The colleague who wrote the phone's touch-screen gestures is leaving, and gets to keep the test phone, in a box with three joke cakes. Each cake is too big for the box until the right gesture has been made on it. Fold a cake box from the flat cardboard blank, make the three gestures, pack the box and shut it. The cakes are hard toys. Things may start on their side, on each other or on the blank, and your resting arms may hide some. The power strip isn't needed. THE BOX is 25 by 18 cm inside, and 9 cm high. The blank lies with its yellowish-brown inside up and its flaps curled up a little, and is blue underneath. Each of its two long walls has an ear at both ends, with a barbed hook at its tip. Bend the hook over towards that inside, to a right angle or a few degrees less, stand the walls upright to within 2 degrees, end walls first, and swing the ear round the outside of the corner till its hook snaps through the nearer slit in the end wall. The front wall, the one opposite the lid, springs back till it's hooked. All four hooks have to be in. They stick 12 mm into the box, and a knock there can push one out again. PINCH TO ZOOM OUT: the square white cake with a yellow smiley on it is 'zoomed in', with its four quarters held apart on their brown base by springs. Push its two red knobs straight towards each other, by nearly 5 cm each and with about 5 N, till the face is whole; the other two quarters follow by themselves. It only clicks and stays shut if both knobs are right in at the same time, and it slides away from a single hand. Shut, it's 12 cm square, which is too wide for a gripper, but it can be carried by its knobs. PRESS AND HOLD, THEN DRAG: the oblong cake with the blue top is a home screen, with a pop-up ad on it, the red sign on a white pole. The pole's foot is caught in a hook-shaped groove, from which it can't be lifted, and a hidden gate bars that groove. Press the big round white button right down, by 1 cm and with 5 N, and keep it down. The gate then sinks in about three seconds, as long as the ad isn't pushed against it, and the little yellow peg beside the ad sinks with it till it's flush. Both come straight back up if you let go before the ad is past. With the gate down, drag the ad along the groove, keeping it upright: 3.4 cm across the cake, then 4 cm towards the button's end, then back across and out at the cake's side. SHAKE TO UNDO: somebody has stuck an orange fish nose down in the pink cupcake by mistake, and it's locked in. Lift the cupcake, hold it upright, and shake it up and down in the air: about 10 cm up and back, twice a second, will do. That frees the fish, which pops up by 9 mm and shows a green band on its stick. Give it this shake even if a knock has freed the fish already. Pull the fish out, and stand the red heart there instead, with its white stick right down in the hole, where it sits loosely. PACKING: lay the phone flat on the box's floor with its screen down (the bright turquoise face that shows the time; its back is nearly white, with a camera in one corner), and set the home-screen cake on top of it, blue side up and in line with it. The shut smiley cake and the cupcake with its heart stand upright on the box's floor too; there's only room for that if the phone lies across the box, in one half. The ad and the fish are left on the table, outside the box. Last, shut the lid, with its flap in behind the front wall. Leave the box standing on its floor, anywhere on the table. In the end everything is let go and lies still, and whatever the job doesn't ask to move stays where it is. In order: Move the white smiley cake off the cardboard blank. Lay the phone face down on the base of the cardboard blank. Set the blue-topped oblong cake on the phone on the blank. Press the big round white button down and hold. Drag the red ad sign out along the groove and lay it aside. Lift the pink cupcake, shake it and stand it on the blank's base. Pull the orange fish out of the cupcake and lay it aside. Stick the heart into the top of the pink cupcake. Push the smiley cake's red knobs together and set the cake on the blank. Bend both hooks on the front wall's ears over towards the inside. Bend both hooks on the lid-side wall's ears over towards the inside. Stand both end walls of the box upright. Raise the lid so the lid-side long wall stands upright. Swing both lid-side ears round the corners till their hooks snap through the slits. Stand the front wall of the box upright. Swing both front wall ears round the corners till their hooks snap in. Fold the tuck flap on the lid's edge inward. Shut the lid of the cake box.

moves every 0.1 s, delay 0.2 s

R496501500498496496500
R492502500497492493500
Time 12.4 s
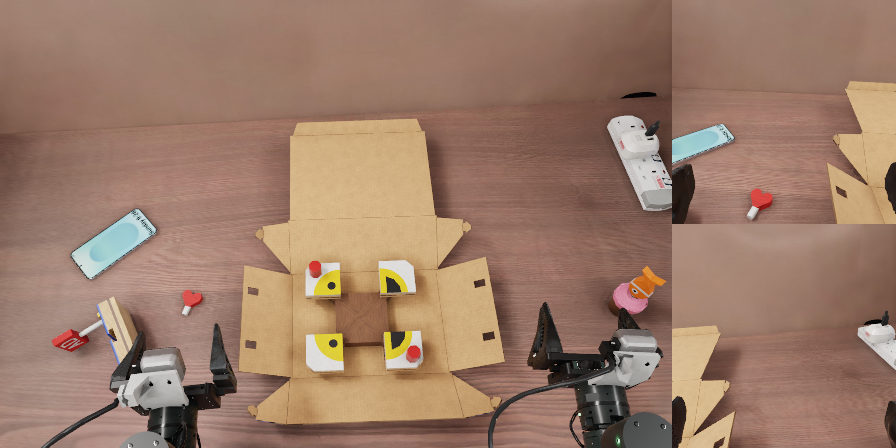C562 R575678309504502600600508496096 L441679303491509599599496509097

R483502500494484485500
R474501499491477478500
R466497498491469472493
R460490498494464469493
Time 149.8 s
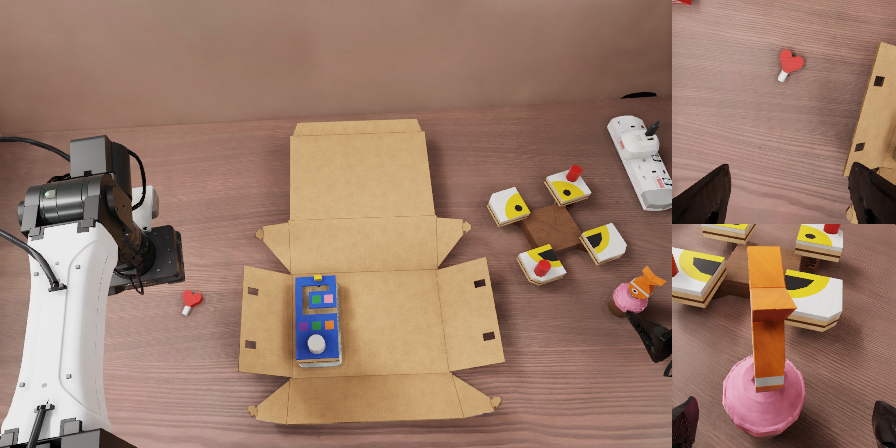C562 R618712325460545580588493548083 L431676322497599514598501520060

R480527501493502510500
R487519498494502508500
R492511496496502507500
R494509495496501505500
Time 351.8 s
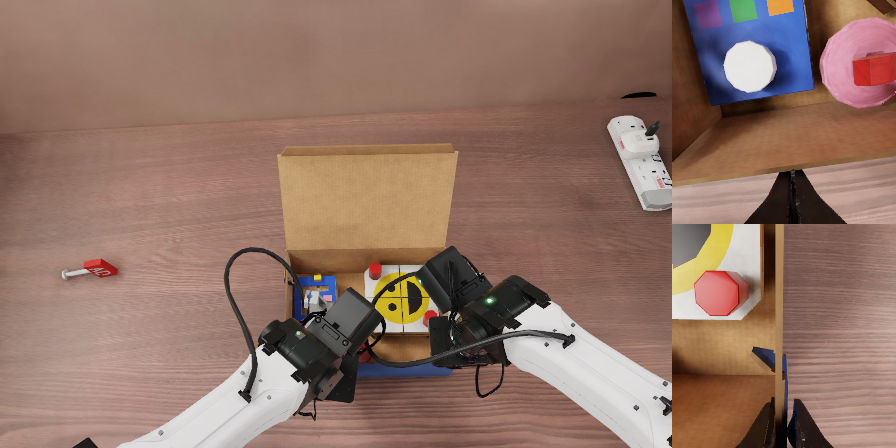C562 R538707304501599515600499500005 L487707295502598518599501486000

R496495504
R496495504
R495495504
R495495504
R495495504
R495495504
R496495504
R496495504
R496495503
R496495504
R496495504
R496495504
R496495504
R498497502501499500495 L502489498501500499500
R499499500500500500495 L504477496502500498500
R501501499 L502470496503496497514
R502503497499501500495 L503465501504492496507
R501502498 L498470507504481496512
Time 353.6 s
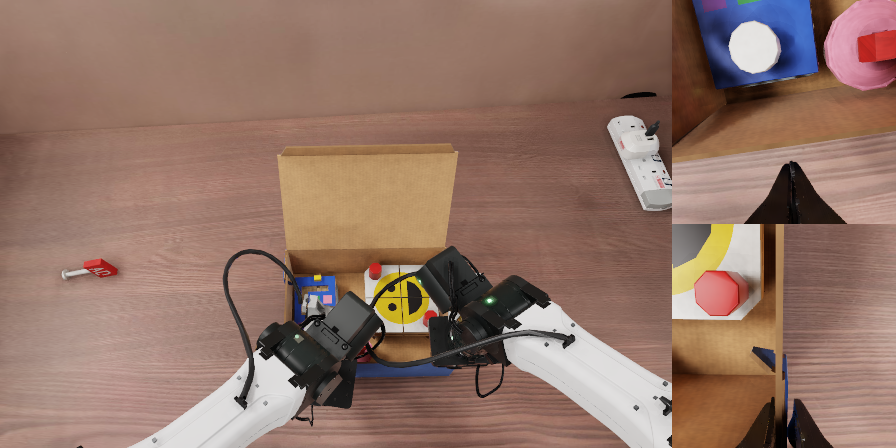C562 R538707304501599515600499500005 L486705293501599517599502486002

R500500500500500500495 L493477511503471497507
L487483515502462498519
L484486518502457499514
L482491519502455500520
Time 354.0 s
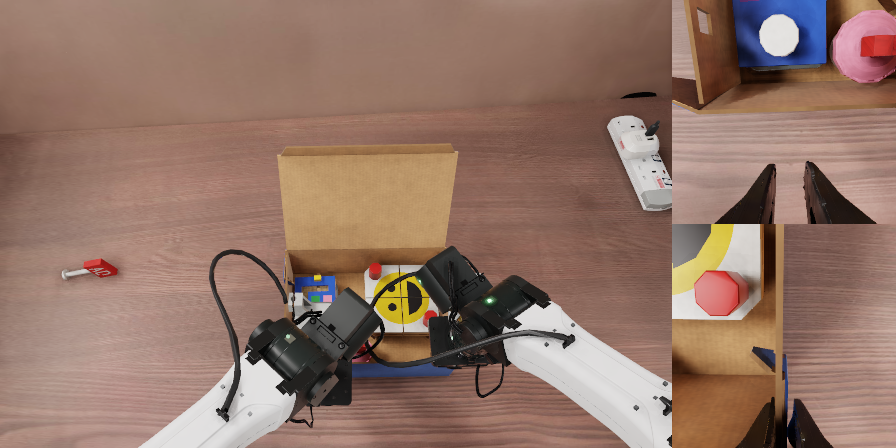C562 R538707304501599515600499500005 L485699292500599517600500498015

L482496518500455501514
L482498517500456501519
L484498517501457500513
L486498515502462500513
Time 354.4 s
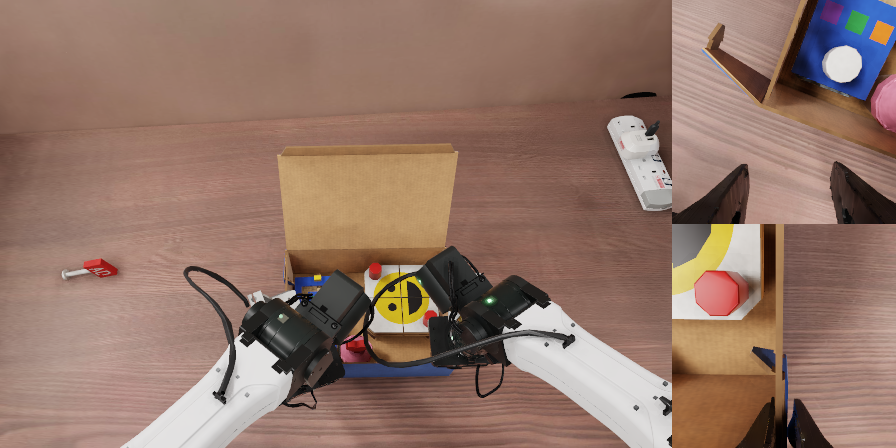C562 R538707304501599515600499500005 L479696294493599514592501538042

L488498514502467500508
L491497512502475501507
L494497511502482501500
L497497508501490500500
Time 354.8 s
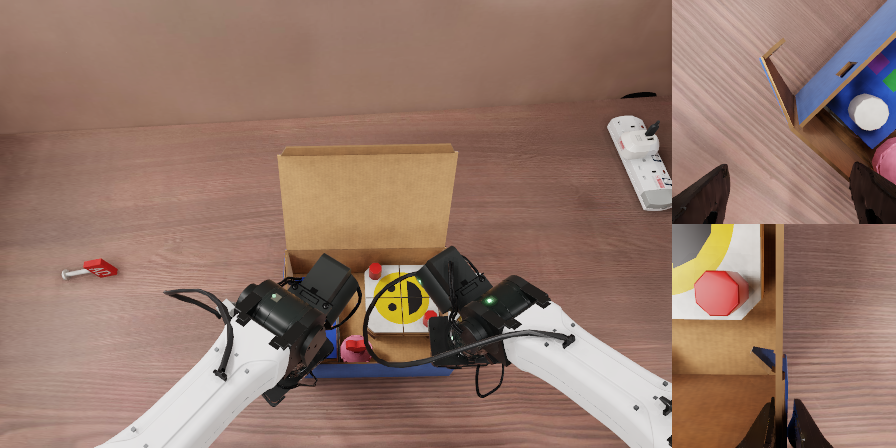C562 R538707304501599515600499500005 L474697296488599509569502572062

L499498505501495500500
L500498505
L500498505
L500498505
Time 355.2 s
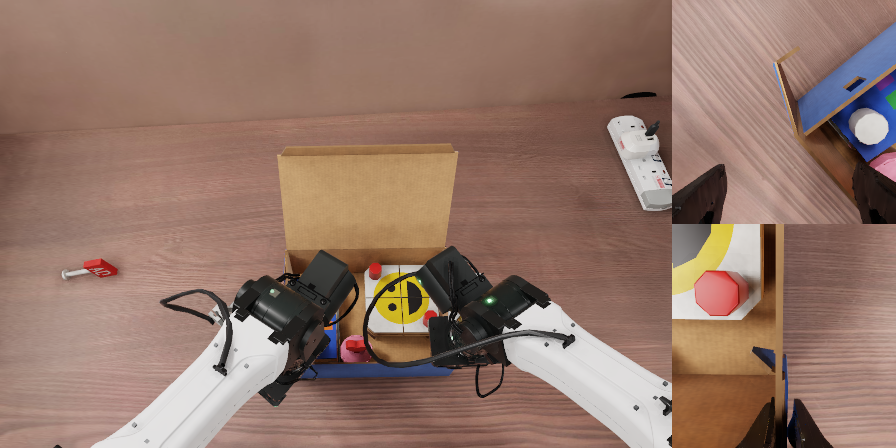C562 R538707304501599515600499500005 L473696297487599509562501578064

L500498505
L500498505
L500498505
L500498504
L499499503
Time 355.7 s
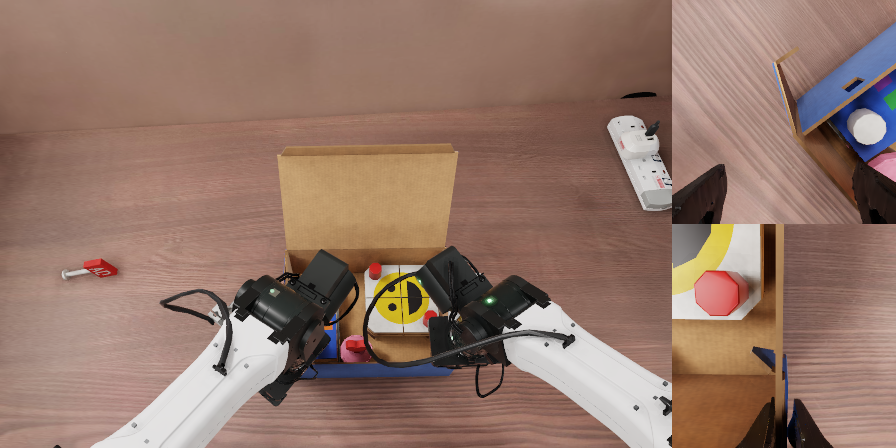C562 R538707304501599515600499500005 L473696297487599509562501579064

L498500502
L498500502
L498500502
L499500502
L499500502
L499500502
L499500502
L499500502
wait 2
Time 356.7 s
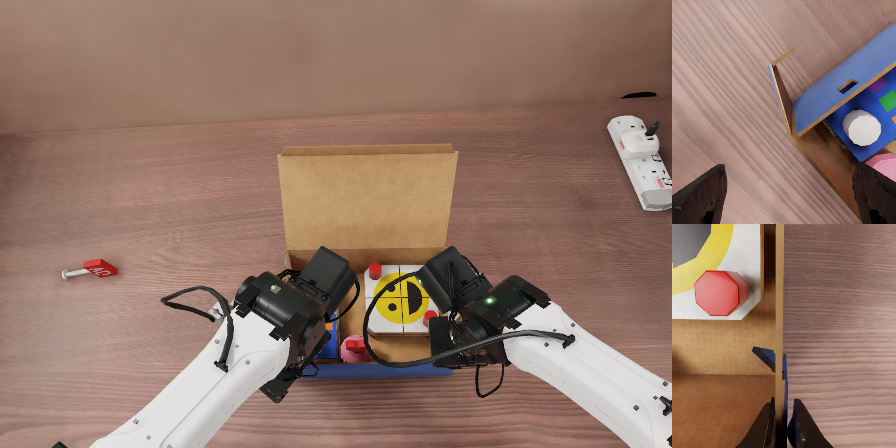C562 R538707304501599515600499500005 L473696298487599509561501579064

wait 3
L498510498
L497520496499500500500
L495527494
L494529491496501502500
L495528492496501502500
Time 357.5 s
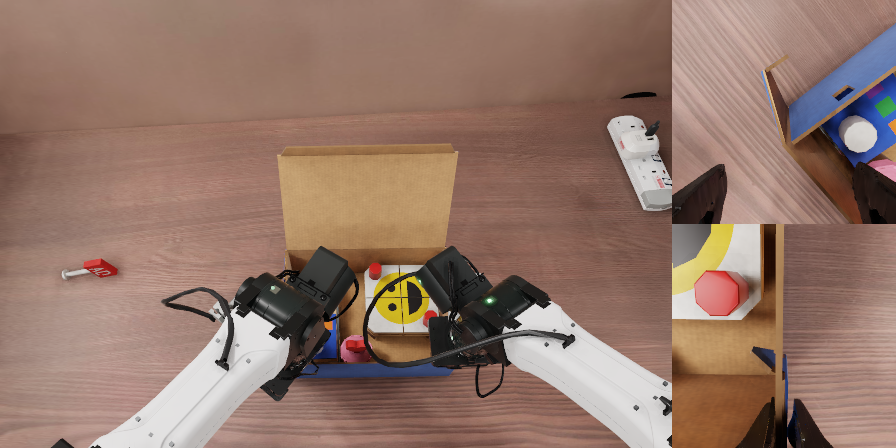C562 R538707304501599515600499500005 L473698299487599510561500579064

L496528492496501502500
L495521494497507502500
L494515496497512501500
L493508500498522500491
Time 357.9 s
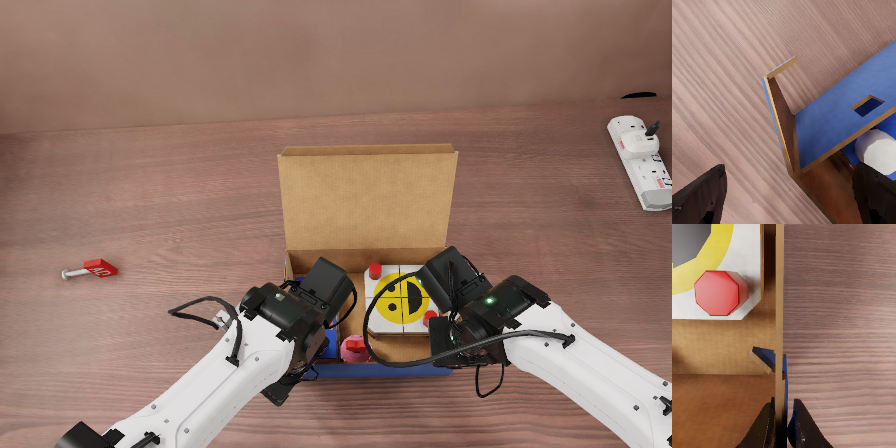C562 R538707304501599515600499500005 L472705298486599508561502579064

L493505501499530499491
L495502501499536499490
L497499501499539498494
L500498501500540498491
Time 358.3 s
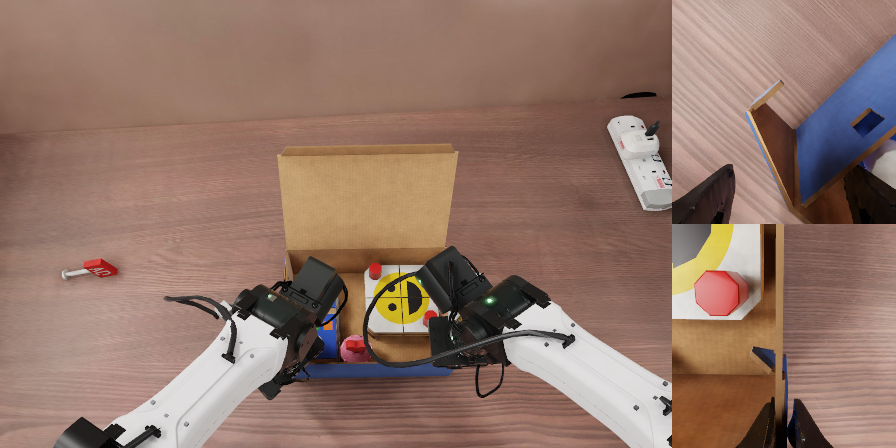C562 R538707304501599515600499500005 L471707300487599510571502570056

L501499500500541498494
L503499499499541498492
L504500499499540498494
L505500499500534498494
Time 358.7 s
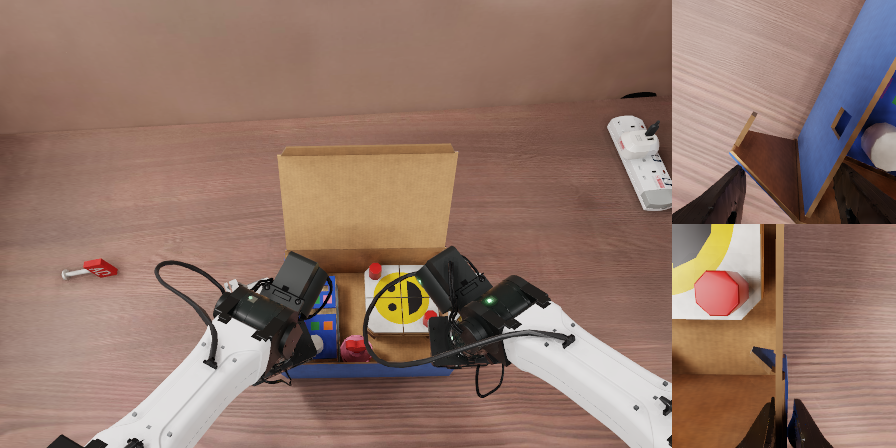C562 R538707304501599515600499500005 L469706303492599514591502542045

L506500499500528497500
L507500499500519497491
L509500501501513497492
L511500502501508497489
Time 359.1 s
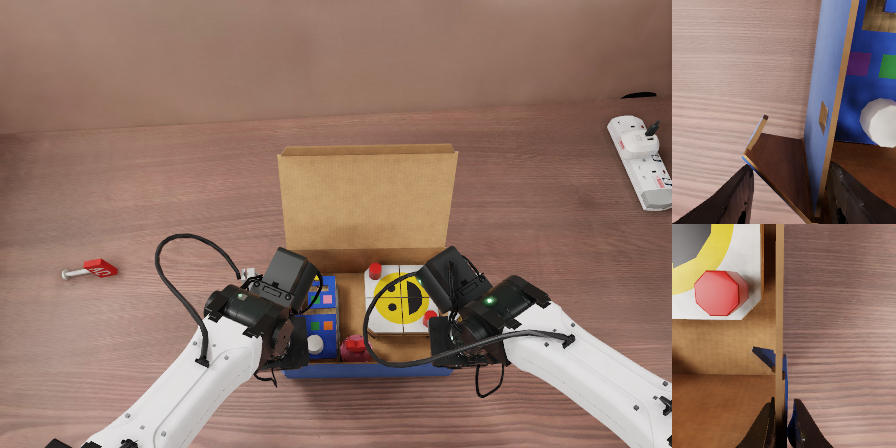C562 R538707304501599515600499500005 L469706304496599514599503510035

L512500503501506497492
L511500502501504498500
L508499502501503499500
L507499502
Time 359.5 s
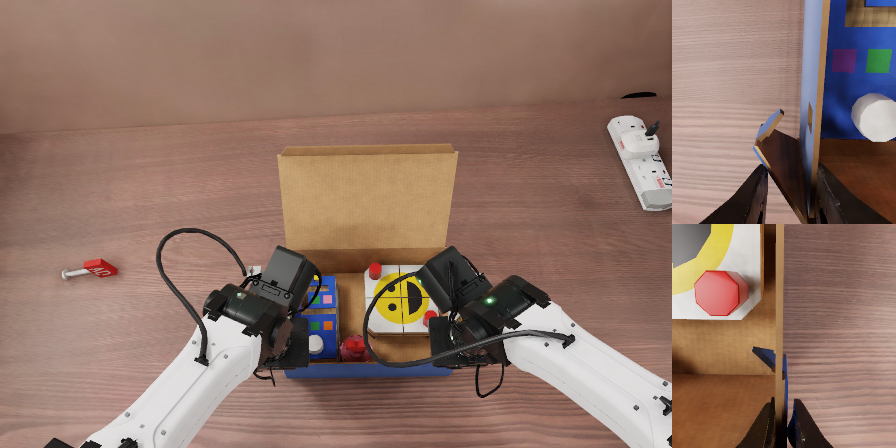C562 R538707304501599515600499500005 L470706304498599514600501504023

L507499502501503499500
L507499501501503499500
L507499501501503499500
L507499501501503499500
L507498501501503499500
L507498501501503499500
L507498501501503499500
L507498501502503499500
L507498501502503499500
L507499501501502498500
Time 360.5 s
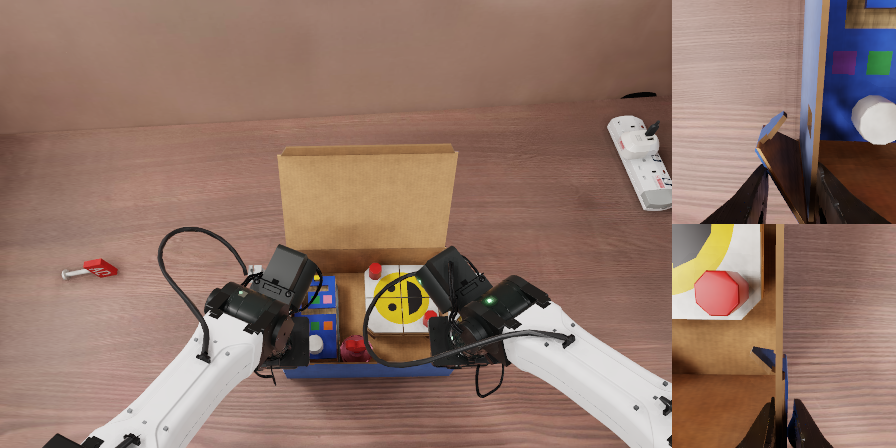C562 R538707304501599515600499500005 L470706304498599513600502504023

L507499501501502498500
L507499501501502498500
L506499501501502498491
L506499501501502498491
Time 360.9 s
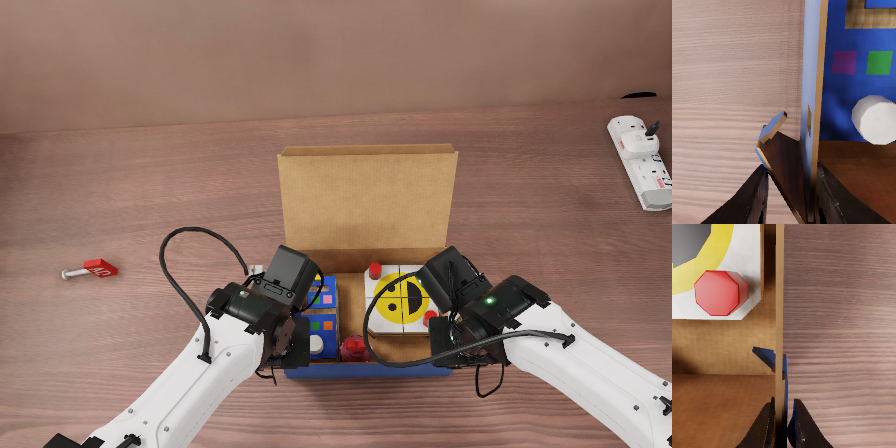C562 R538707304501599515600499500005 L470706304497599514600502503023

L505499501501502498490
L503498502501501499494
L502499502501501500489
L501499502501501501491
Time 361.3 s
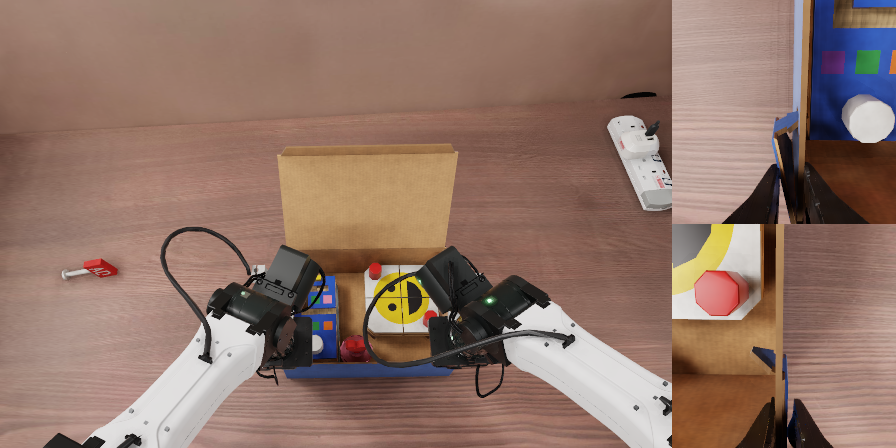C562 R538707304501599515600499500005 L472706304499599514600500502010

L500499502
L500499502
L499499502
L499499502
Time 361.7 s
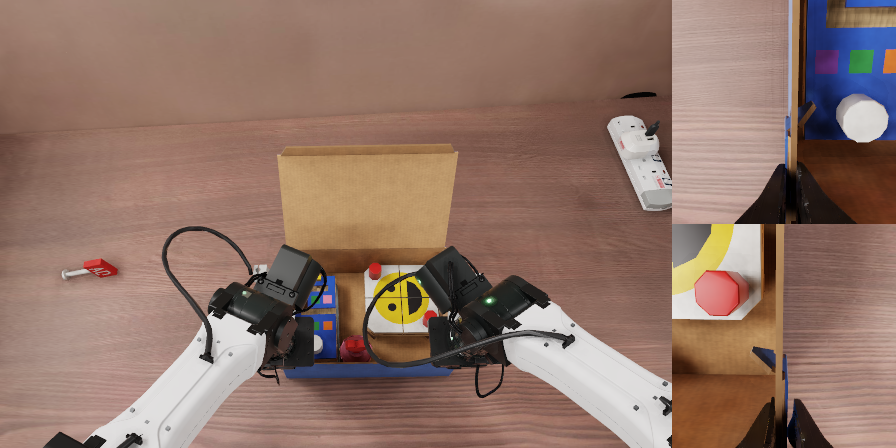C562 R538707304501599515600499500005 L472706304500599513600500502005

L499499502
L499499502
L500499502
L499499502
L499499502
L499499502
L499499502
L499499502
L499499502
L499499502
L499499502
L499499502
R500500500500500500525 L499499502501500501526
R500500500500500500525 L499499501501500500526
R500500499500500500517 L500500500500500499518
L503502496
L504502495498501497500
L505502495498501496500
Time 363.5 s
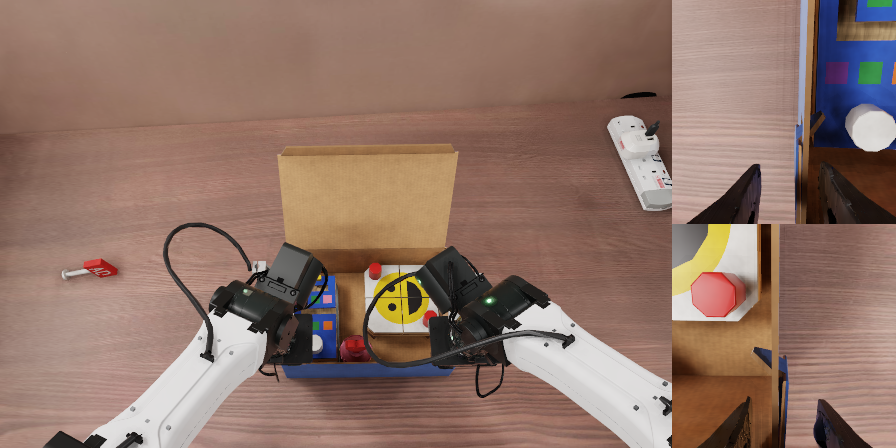C562 R538707304502599516600498500028 L471705306496599516600504502030

R498491497500500501500 L506493493499501495500
R496482494502500502500 L507484491500501495500
R494468498503500503500 L508471492501501494500
R492458503504500504500 L509462495502501494500
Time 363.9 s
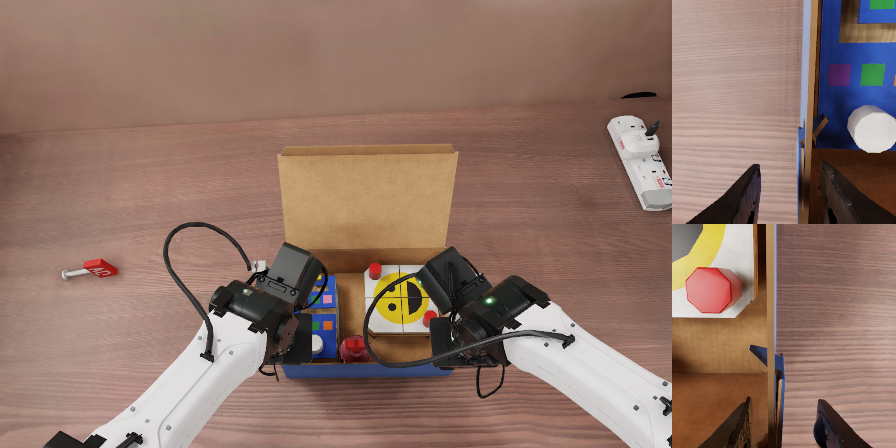C562 R539707303503599515600497500028 L471705306495599516600504502030

R493468520502500504500 L507473509499501494500
R495482533500500503500 L504489521495500496500
R497492538497499502500 L503501526492501496500
R497497537496498502500 L502506526491501496500
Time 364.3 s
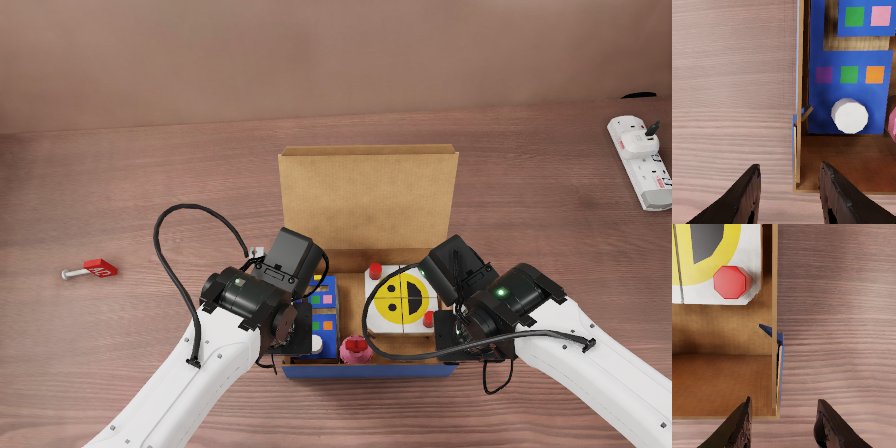C562 R538697304502599515600498499028 L472694308496598518600504502030

R494495530498497504500 L504504518493502495500
R494494523499497504500 L506502512495502494500
R494495511500497504500 L506502500495502494500
R494496504501498503500 L506502493496501494500
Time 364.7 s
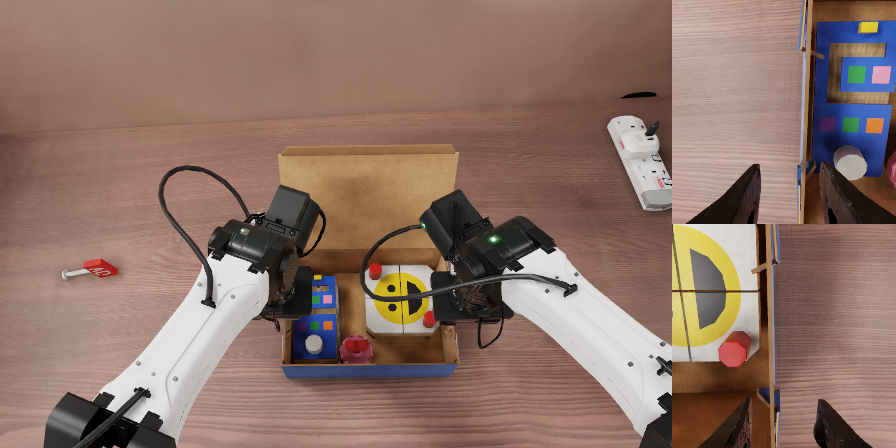C562 R539696316504599513600497498028 L471694319494599515600506502030

R494497501500498503500 L506502491496501494500
R494497500500499503500 L506503491496500494500
R494497501500499503500 L506503491496500494500
R494497501500499503500 L506503490496500494500
R495497501500499503500 L506503490496500494500
R495497501500499503500 L506503490496500493500
R495497501500499503500 L506503490495501493500
R495497501500499503500 L506503490495501493500
R495497501500499503500 L506503490496500494500
R495497501500499503500 L506503491496500494500
R496497501 L505503490496500494500
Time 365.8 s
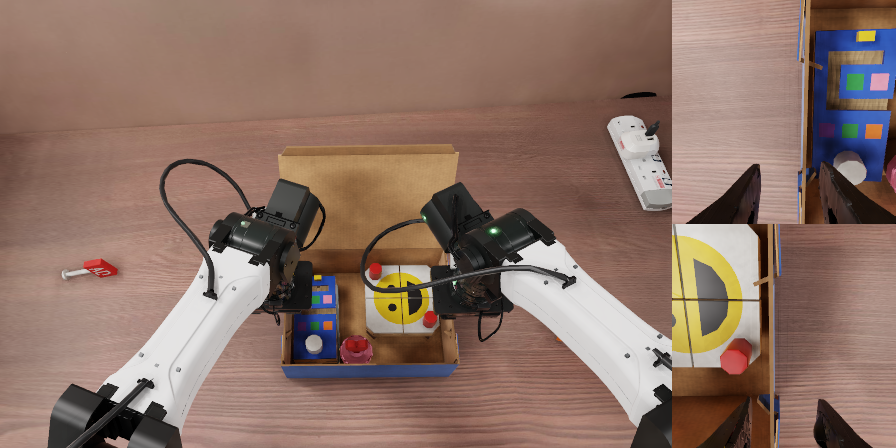C562 R539696317503599513600497499028 L471694320494599515600506501030

R497498502 L506503490496500494500
R498498502 L506503490496500494500
R498498501 L506503490496500494500
R498498501 L506503490496500494500
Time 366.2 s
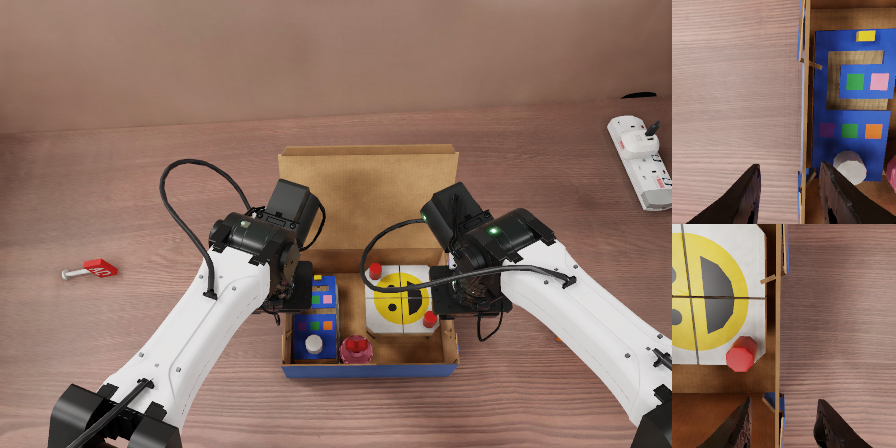C562 R538696317501599512600499500028 L471694320494599515600506501030

R498498502 L506503490496500493500
R499498502 L505503490496500494500
R499498502 L504503490496500495500
R499498502 L504503491496500495500
R498498501 L503503491496500495500
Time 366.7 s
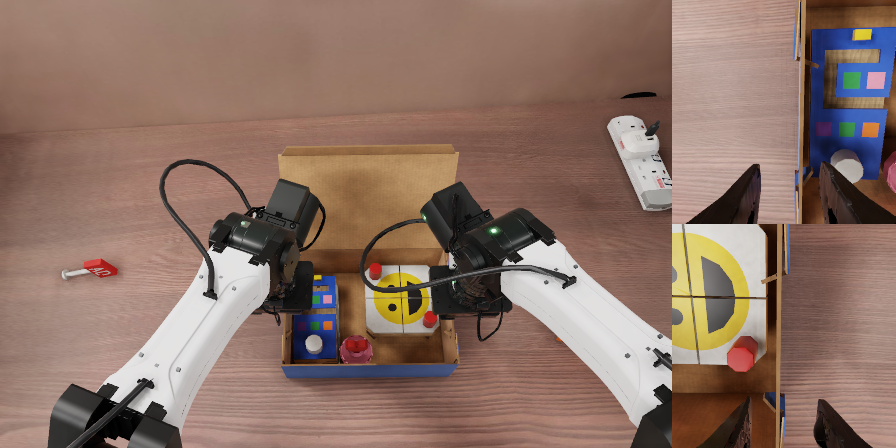C562 R538696317501599512600499500028 L471694320495599514600505501030

R498498501 L503503492497500495500
R499498501 L503502492497500495500
R499498502 L503503491496500496500
R499498502 L503503491496500496500
R499498502 L503502492497500496500
R498498501 L503502492497500495500
R498498501 L503502492497500495500
R499498502 L503502492497500496500
R499498502 L503503492497500496500
R499505499 L502510490496500496500
R499513497 L502518487495500496500
R499519495499500500500 L502524486495500496500
R501524491 L503526486495500496500
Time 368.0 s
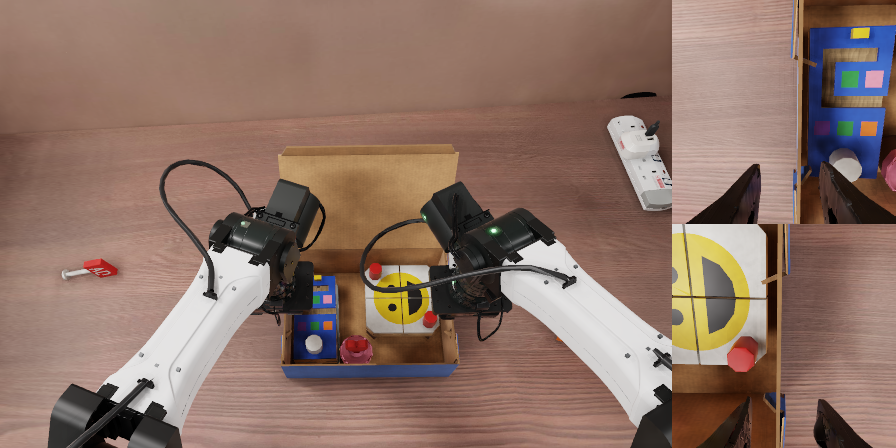C562 R537696317501599513600499500028 L471695320495599514600505501030

R500523491498501499494 L504525487495500496493
R500523491498501499494 L504525487495500496493
R499523490498501499491 L504526487495500497491
R499523490498501499494 L504527486494500497494
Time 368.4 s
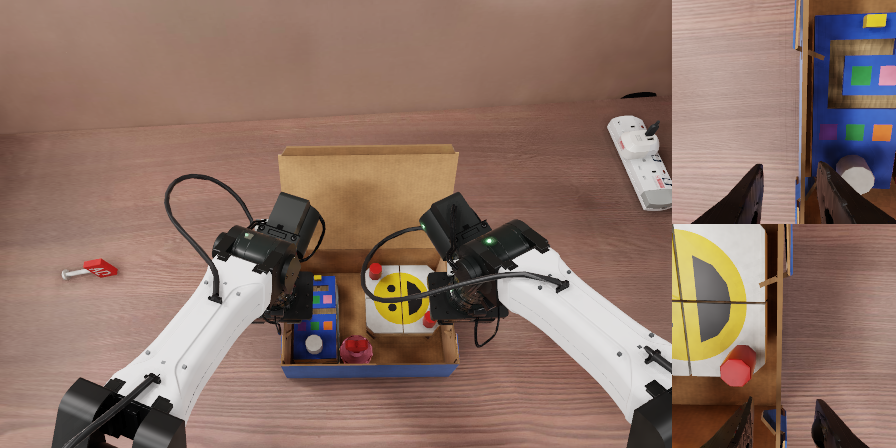C562 R538701317501599513600499500025 L471701319495599514600505500026

R500522490497501499493 L504526487494500497493
R500520490497501499495 L503525487494500497500
R500512495498501500500 L504515490496499496500
R500506498499501500500 L504505492497499496500
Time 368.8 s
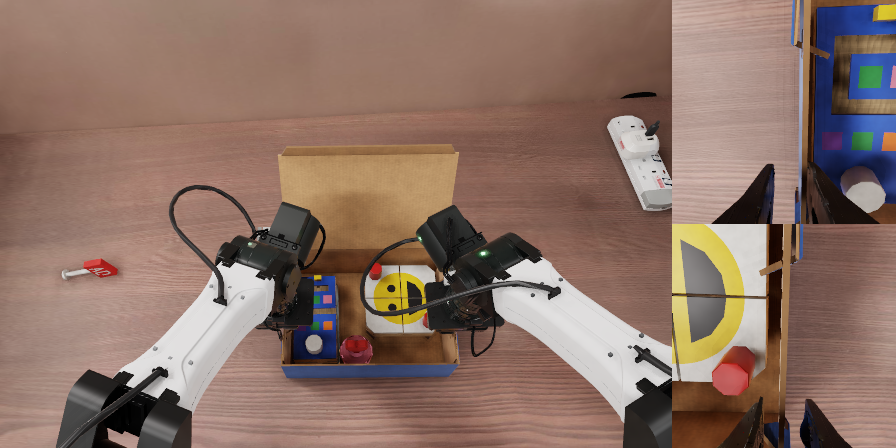C562 R537706315500599513600499501015 L471706318495599514600505500016

R500504499 L504503493497499496500
R500504499 L504504493497500496500
R500504499 L504504493497500496500
R500504499 L505504493497500496500
R500504498 L505504493497500496500
R500504498 L505504493497500496500
R500504498 L505504493497500496500
R500504499 L505504493497500496500
R500504498 L504503493498500496500
R501504498 L502503494498500497500
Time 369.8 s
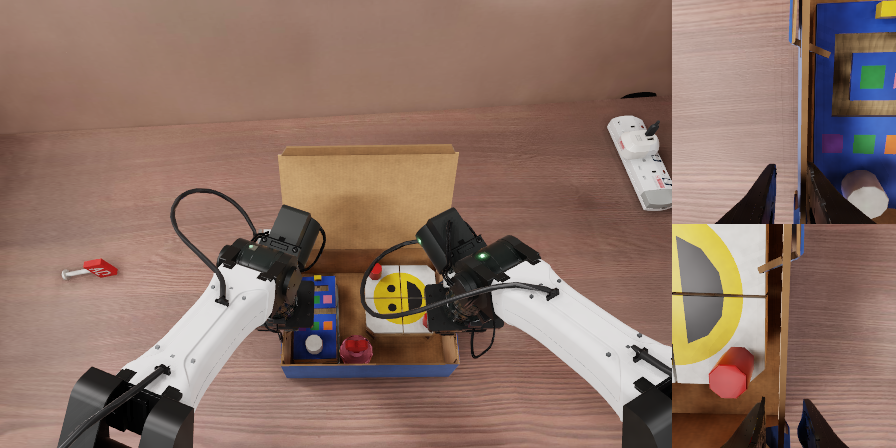C562 R537707315500599513600499501014 L471707318496599513600504500015

R501504498 L501503495
R501504498 L500501497
R501504498 L500501497
R501504498 L499501497
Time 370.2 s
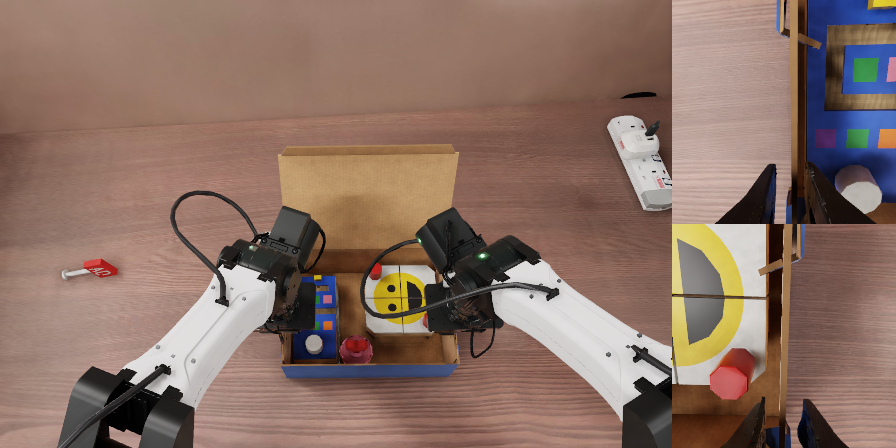C562 R537707315500599514600500501014 L472707317498599512600502500015

R501504498 L499501497
R501504497 L499501497
R501502498 L499501497
L499501497
L499501498
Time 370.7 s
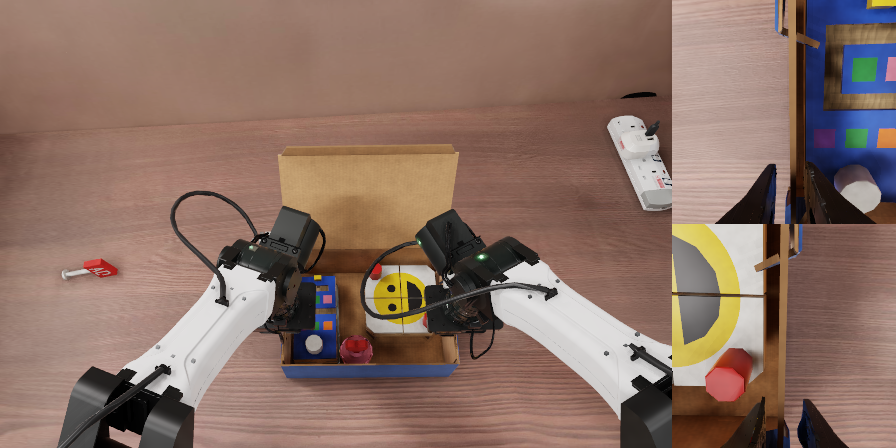C562 R537708315501599513600499500014 L472707317498599512600502500015

hold
hold
hold
hold
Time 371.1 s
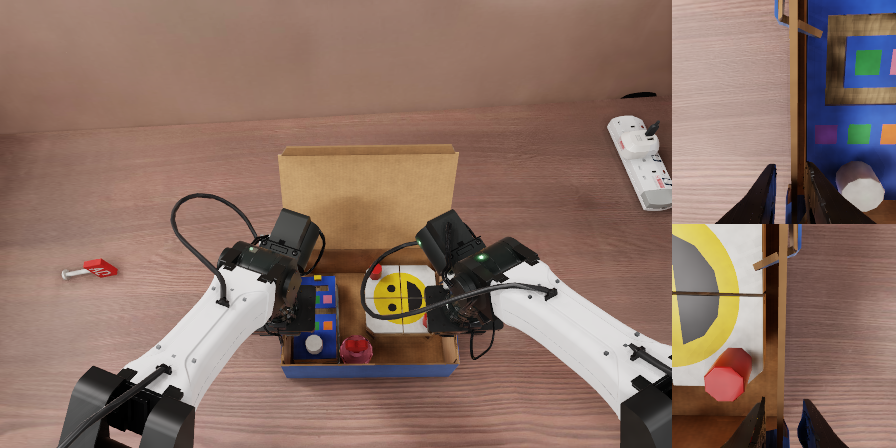C562 R537708315501599513600499500014 L472708316499599511600501500015

hold
L499498501
L499498501
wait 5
R500500497 L500500497
R500499495 L500500493
R500499492 L501499491
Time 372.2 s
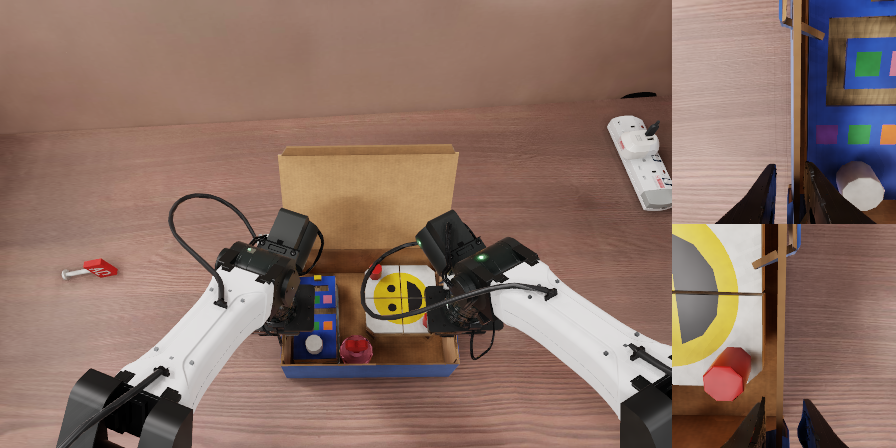C562 R537708314501599513600499500014 L472707316499599511600501500015

R499496492 L502499490
R498496490 L503500490
R498496489 L503501489
R498497489 L503502490
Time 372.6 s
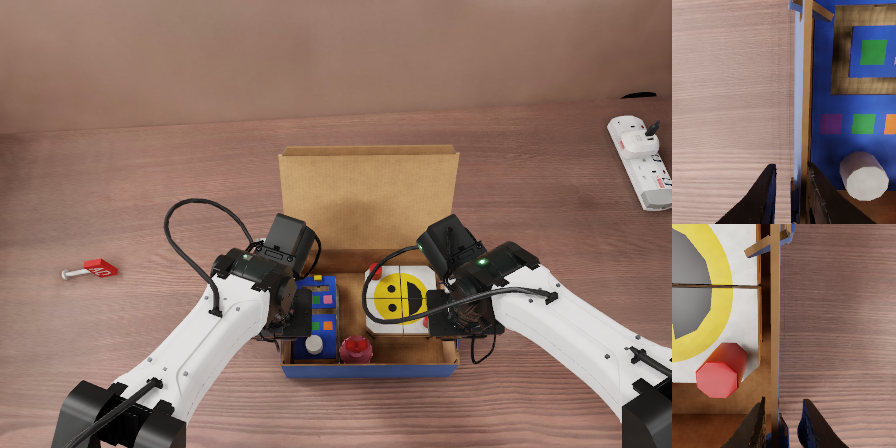C562 R538709313501599512600499499014 L471707314499599512600501501015

R498497490 L504502490
R498498494 L503503494
R499499498 L502503498
L502504498
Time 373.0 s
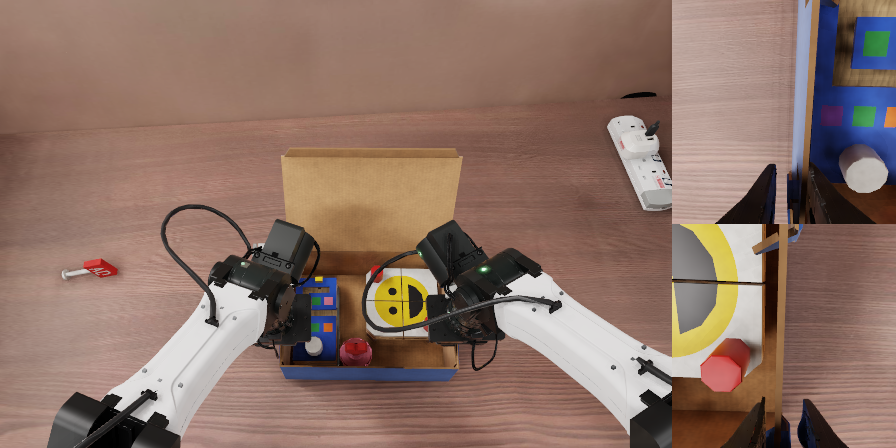C562 R538708311501599513600500499014 L471707312500599512600500502015

R499499498 L502504498
R499499498 L502504498
R499499498 L502503498
R499499498 L502503498
L502503498
L502503498
L502503498
L502503498
L502503499
L501503499
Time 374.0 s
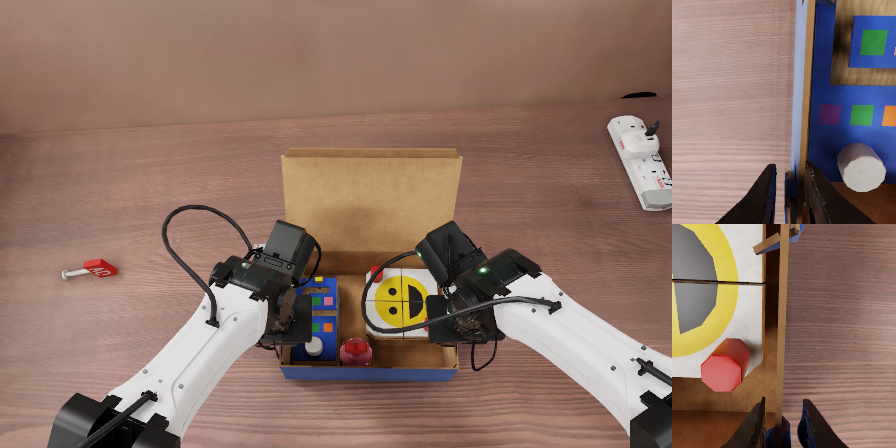C562 R538708311501599513600499499014 L472707312500599512600500501015

L500503499
L500503499
L500503499
L500503499
L500503499
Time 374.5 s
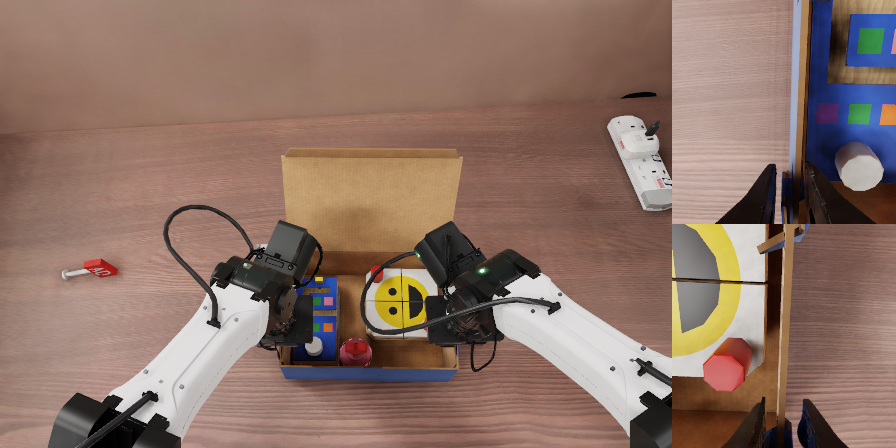C562 R537708311501599513600499500014 L472707312500599512600500501015

L500503499
L500503499
L500503499
L500502499
L500502499
R502500501
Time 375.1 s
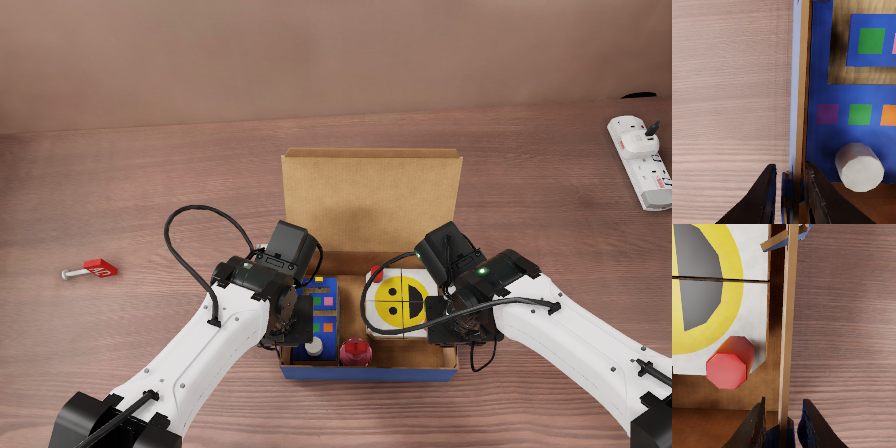C562 R537708311500599513600500500014 L472707312500599512600500501015

hold
hold
hold
hold
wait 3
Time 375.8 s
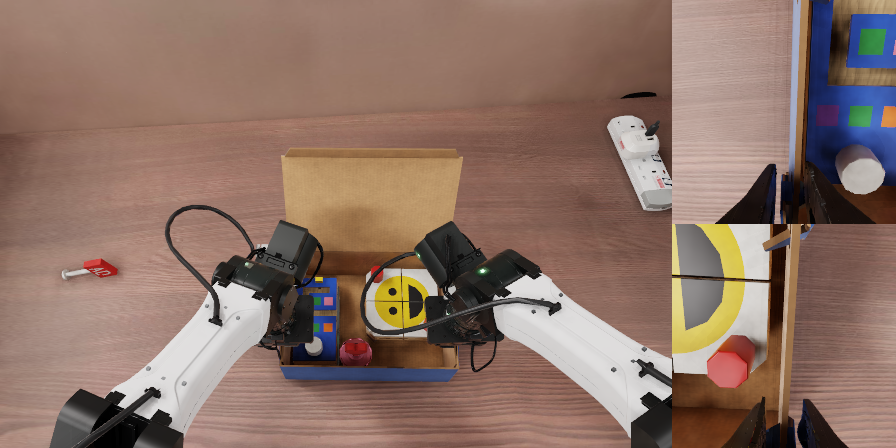C562 R537708311500599513600500500014 L472707312500599512600500501015

R501499506 L501499506
R500497512 L501498511
R500488513500500500510 L501488512500499500510
R499479514501501500510 L500475511502499499510
R496469507503501501518 L500462507505500498517
R494462500505502502513 L501454503508501497512
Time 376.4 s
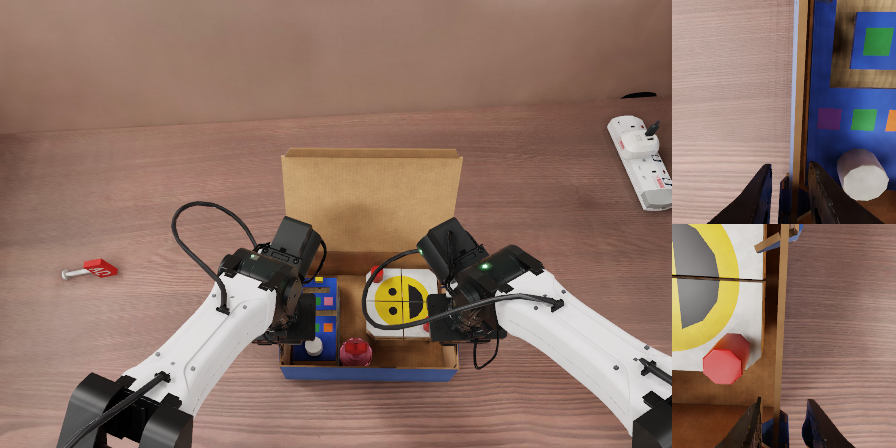C562 R538707311501599512600499500018 L472709313498600508600502501019

R493464490506502502516 L501455493509502497516
R491468485508503502511 L502457488511502497511
R493478488507504501509 L501467490510502497509
R497486493505505500500 L498476494508500498505
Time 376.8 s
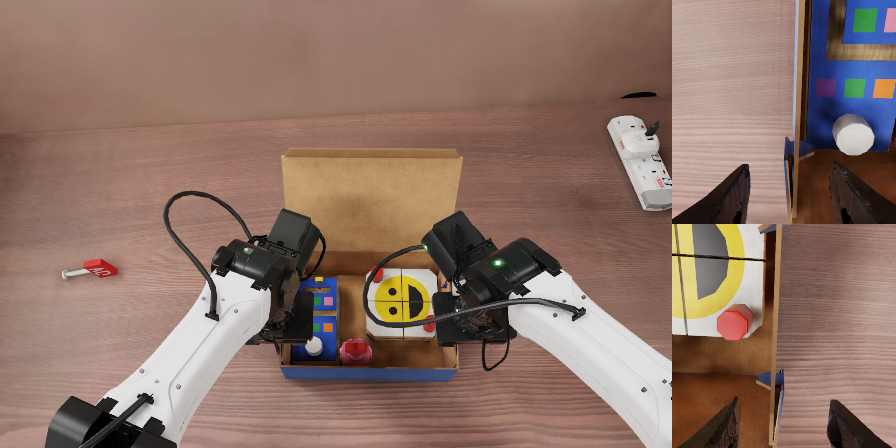C562 R538697307501599512600499501043 L472699309498600507600502499043

R501495498502505499500 L496486497505499499500
R502499500501504498500 L496491498504499500500
R501500502501503498500 L496492499504499500500
R501500502501503498500 L496492499504499500500
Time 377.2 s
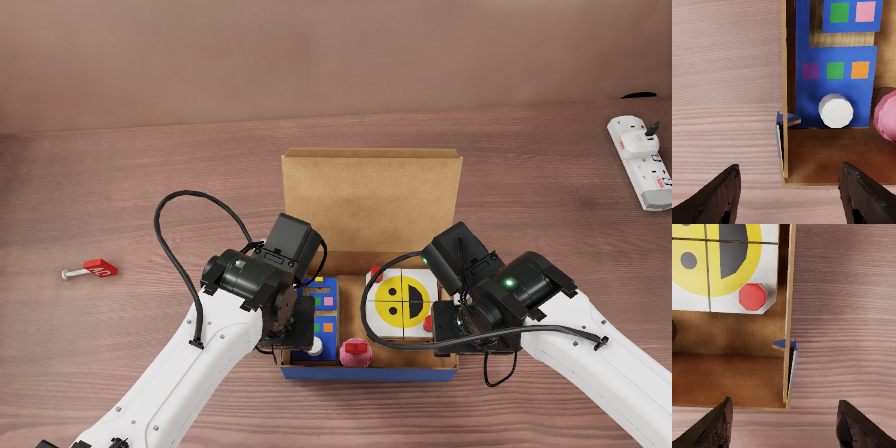C562 R536692304499599515600501500048 L473694307500599512600500497050

R501500502501502498500 L496491500504499500500
R501500503502502498500 L496491500504499500500
R501500503502502498500 L496493501504499500500
R501500502501502498500 L497494501503499500500
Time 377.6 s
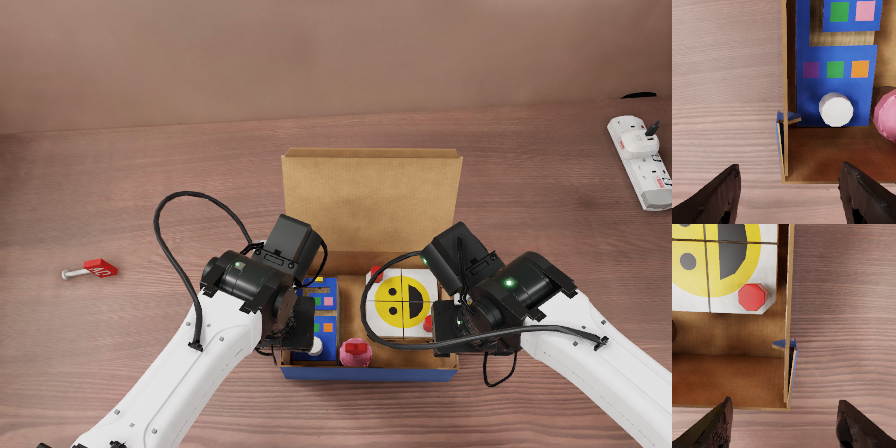C562 R536692303499599515600501499048 L473693307500599512600501497050

R501500502501502498500 L497495500
R501500502 L497495500
R501500502 L497495500
R501500502 L497495500
R501500502 L497495500
R501500502 L497494500
R501500502 L498495500
R501500502 L498497500
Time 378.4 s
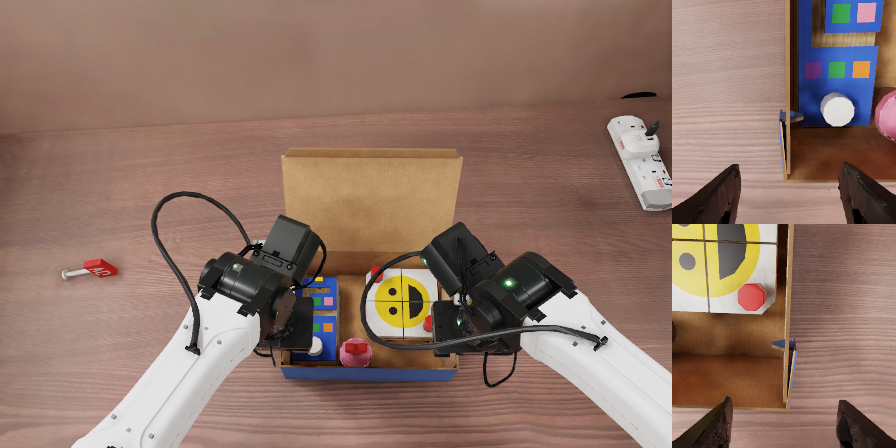C562 R536692303499599515600501499048 L473693307499599513600501498050

R501500502
hold
hold
hold
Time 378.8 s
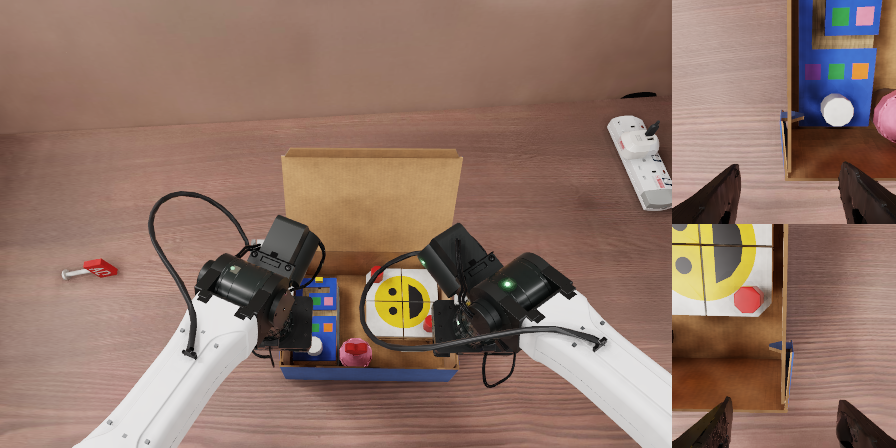C562 R537692304501599516600500497048 L472692307500599514600501498050

hold
hold
hold
hold
